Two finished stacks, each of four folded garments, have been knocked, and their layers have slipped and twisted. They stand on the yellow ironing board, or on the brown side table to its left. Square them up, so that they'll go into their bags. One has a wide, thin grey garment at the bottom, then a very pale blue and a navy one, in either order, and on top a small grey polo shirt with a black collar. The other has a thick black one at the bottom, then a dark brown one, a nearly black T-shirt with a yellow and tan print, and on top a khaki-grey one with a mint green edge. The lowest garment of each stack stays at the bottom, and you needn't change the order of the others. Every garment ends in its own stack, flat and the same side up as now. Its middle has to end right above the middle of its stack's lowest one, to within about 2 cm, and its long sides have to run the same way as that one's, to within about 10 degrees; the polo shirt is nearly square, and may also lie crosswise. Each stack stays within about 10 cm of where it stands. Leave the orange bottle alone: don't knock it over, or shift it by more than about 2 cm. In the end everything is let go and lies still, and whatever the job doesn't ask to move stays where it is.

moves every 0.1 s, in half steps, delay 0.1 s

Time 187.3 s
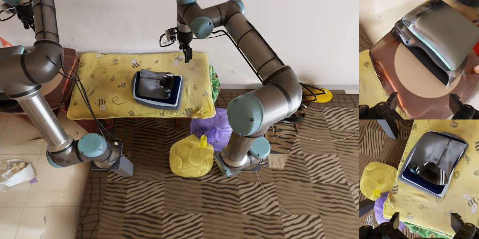C565 R506691428499600500470499595088 L297691468471594484421486560087

hold
hold
hold
hold
hold
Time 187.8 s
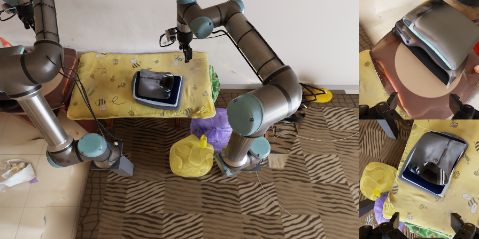C565 R506691428499600500470499595088 L298691468471594484421486560087

hold
hold
hold
hold
hold
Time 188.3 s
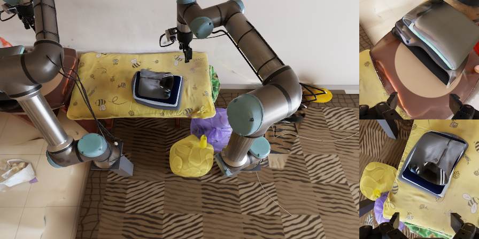C565 R506691428499600500470499595088 L297691469471594484421486560087

hold
hold
hold
hold
hold
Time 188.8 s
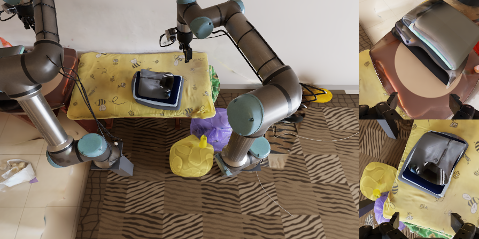C565 R506691428499600500470499595088 L297691469471594484421486560087

done
